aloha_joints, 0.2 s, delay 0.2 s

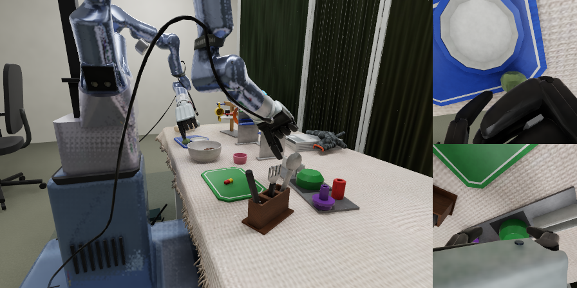R joints 54 -68 -17 -88 -80 58 -29, 426 -273 95, 23 -20 -95, 57 82 -4, 62, tips -10 58 133, -10 138 140, -16 85 83, -34 84 78, -53 89 76. L joints -59 -84 30 -61 128 78 5, 240 186 39, -16 3 -99, -15 -99 -1, 27, tips 20 69 128, 24 120 134, 23 85 77, 39 86 69, 57 92 62. Camera 102 -782 286, 27 92 -28, 96 -28 0
[-1.033, -1.473, 0.532, -1.069, 2.230, 1.363, 0.089, 0.26, 0.020, 0.069, 0.128, 0.024, 0.120, 0.134, 0.023, 0.085, 0.077, 0.039, 0.086, 0.069, 0.057, 0.092, 0.062, 0.944, -1.178, -0.301, -1.528, -1.394, 1.009, -0.507, 0.59, -0.010, 0.058, 0.133, -0.010, 0.138, 0.140, -0.016, 0.085, 0.083, -0.034, 0.084, 0.078, -0.053, 0.089, 0.076]

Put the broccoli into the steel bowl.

[-1.015, -1.505, 0.532, -1.024, 2.231, 1.375, 0.082, 0.25, 0.020, 0.069, 0.127, 0.024, 0.120, 0.133, 0.023, 0.085, 0.077, 0.039, 0.086, 0.069, 0.057, 0.092, 0.062, 0.944, -1.178, -0.301, -1.528, -1.394, 1.009, -0.507, 0.56, -0.010, 0.057, 0.133, -0.010, 0.138, 0.140, -0.016, 0.085, 0.083, -0.034, 0.084, 0.078, -0.053, 0.089, 0.076]
